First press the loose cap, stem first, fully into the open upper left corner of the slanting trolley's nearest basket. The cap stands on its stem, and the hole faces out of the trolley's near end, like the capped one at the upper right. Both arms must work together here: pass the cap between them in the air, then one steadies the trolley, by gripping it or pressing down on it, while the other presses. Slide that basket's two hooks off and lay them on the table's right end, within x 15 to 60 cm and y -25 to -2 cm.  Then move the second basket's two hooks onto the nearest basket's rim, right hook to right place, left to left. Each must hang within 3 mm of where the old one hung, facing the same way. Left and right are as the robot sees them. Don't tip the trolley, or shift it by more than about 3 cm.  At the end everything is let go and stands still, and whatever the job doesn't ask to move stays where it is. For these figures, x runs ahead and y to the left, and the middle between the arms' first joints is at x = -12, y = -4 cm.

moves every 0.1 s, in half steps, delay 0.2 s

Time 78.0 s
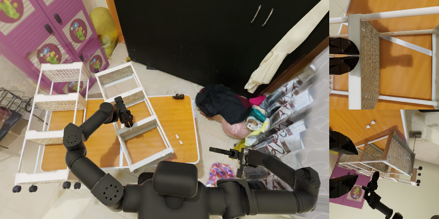C567 R573784303408526528469406485046e642697241 L442806347505599491590500543003e399711288

L515480467
L524466458
L528456449503500499500
L533470441504500501500
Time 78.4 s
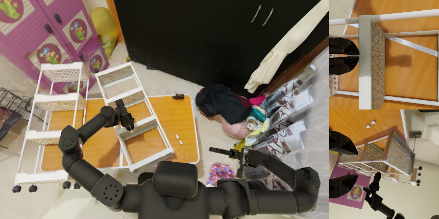C567 R573784303408526528469406485046e642697241 L445802339504599490590500543003e395710284

L536488437504502501500
L537498431503502502500
L522502454
L524502454
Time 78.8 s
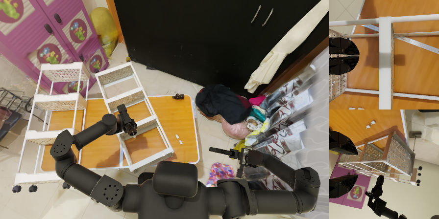C567 R573784303408526528469406485046e642697241 L452798327503600495590500543003e390708277

L527502443503502502500
L534502429
L524502451
L523502453502500501500
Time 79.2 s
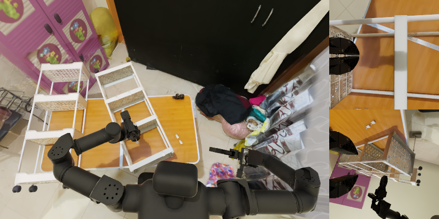C567 R573784303408526528469406485046e642697241 L457797317502600496591500542003e388709274

L528502442505500503500
L536502426
L524502451
L523502453502502501500
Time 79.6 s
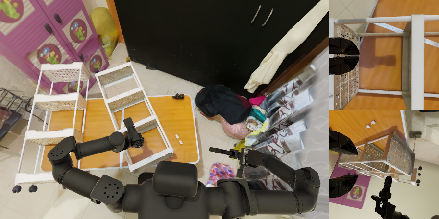C567 R573784303408526528469406485046e642697241 L463797307501600499591500543003e388710273

L528504442
L535506427500502500500e511510515
L525504449e512504518
L519508462
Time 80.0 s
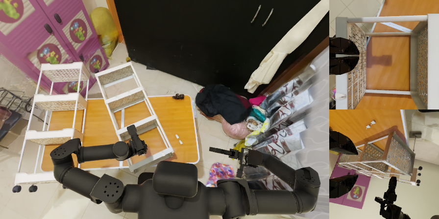C567 R573784303408526528469406485046e642697241 L468798297500600501590500543003e388713273

L515512467
L513516463
L511514469
L510510475
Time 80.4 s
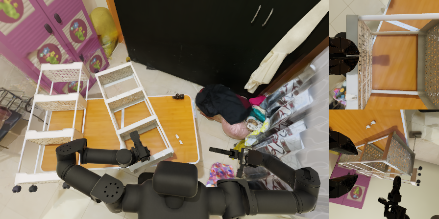C567 R573784303408526528469406485046e642697241 L471800291500600502591499542003e390715276

L507508478e511500520
L505508482e512496521
L503506488
L505506489502502501500
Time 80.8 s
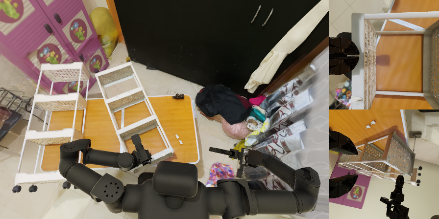C567 R573784303408526528469406485046e642697241 L472801287500600501591500542003e392716278

L506504487
L505506482
L502504489e509494516
L500502493e507490515
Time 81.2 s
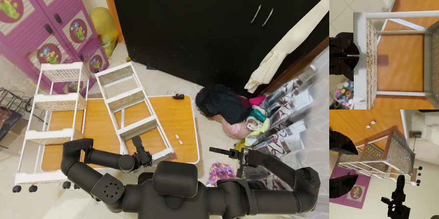C567 R573784303408526528469406485046e642697241 L474802285500600502591499542003e393716279

hold
hold
hold
hold
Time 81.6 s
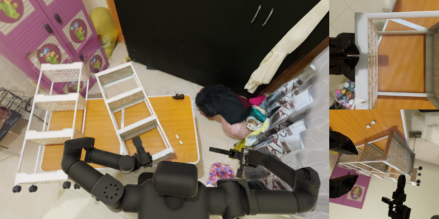C567 R573784303408526528469406485046e642697241 L473802284500600502591500542004e394716281

L503508499500500500506
L503516499
L500516500
L498512499
L498508503e505490511
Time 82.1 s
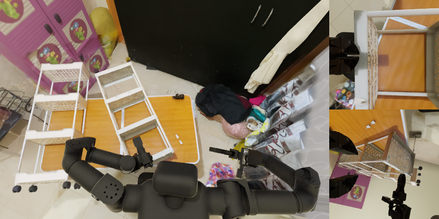C567 R573784303408526528469406485046e642697241 L474804284500600502591499542004e395716282

L495504507e504484512
L491502513496498499500
L494502513489498495500
L492500519487498494500
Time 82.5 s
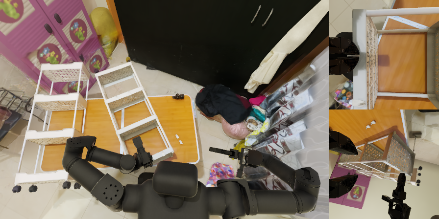C567 R573784303408526528469406485046e642697241 L474805284501600499591500542004e395714282

L493500522489500495500
L495500518
L494500515
L494500513498498499500
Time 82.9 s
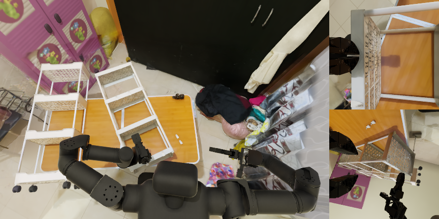C567 R573784303408526528469406485046e642697241 L473806287504600491591500542004e392711280

L491500516
L494500515
L496500509
L498500506
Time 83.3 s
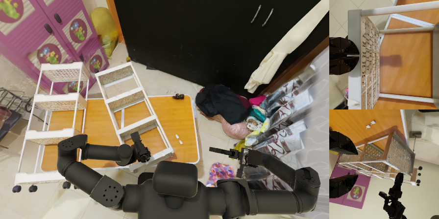C567 R573784303408526528469406485046e642697241 L472806288505599490591500542004e392710279

L498500506
L498500506
L498500506
L498500506
L499500504
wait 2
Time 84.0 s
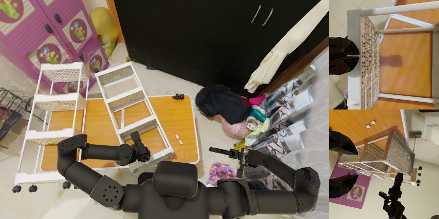C567 R573784303408526528469406485046e642697241 L472806289505599490591500542004e392710279

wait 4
L500500500500500500514
L500500500500500500512
L499500497500502500509
L501500496
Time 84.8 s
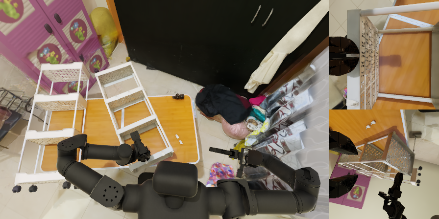C567 R573784303408526528469406485046e642697241 L472806290505599491590500543012e392710279

L499500494
L499500494
L501500496
L501474496500500500513
